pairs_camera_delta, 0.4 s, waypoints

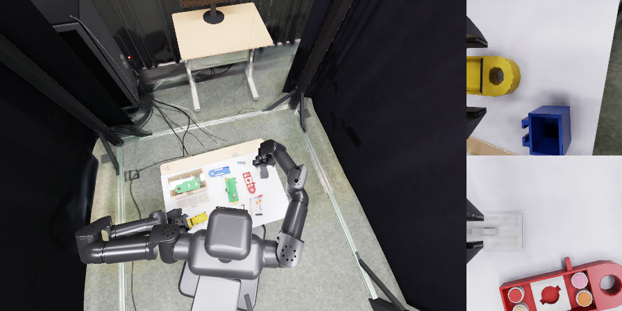R 181 78 1304, -2 38 92, -100 5 -4, 20. L -280 418 1152, 21 28 94, -40 -85 34, 67. Camera 1294, 2 -38 -92

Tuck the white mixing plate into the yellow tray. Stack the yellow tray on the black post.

R: position x=+0 y=+11 z=+19 rotation rx=-0.2 ry=+0.0 rz=+0.0 grip=-1 | L: position x=-2 y=+11 z=+19 rotation rx=-0.3 ry=+0.0 rz=-0.1 grip=-1
